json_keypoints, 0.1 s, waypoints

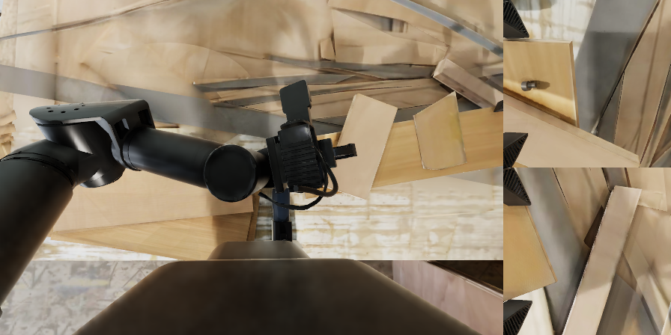R 317 -702 86, 20 4 -98, -22 -97 -8, 103. L 191 -178 99, 7 -49 -87, 15 -86 50, 103. Camera 146 14 561, 5 -2 -100, 0 -100 2
{"right": {"points": [292.9, -706.7, 203.2, 330.9, -642.3, 90.9, 303.4, -761.7, 80.5]}, "left": {"points": [182.5, -119.1, 203.1, 200.5, -230.7, 129.5, 182.3, -125.5, 68.4]}}

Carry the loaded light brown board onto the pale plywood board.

{"right": {"points": [291.0, -666.2, 201.2, 327.7, -596.0, 92.1, 301.5, -715.0, 76.0]}, "left": {"points": [182.6, -100.6, 215.9, 201.6, -215.1, 147.4, 184.9, -112.8, 81.7]}}
